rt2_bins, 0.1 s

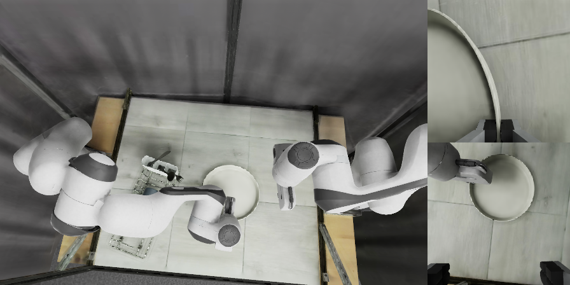R -48 -219 323, 0 -3 -100, 99 13 -1, 78. L -168 -65 57, 24 0 -97, -97 9 -24, 4. Camera -266 -5 1234, 34 2 -94, 9 -100 2

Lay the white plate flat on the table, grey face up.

0 128 128 128 128 128 128 0 127 128 125 128 125 128 255
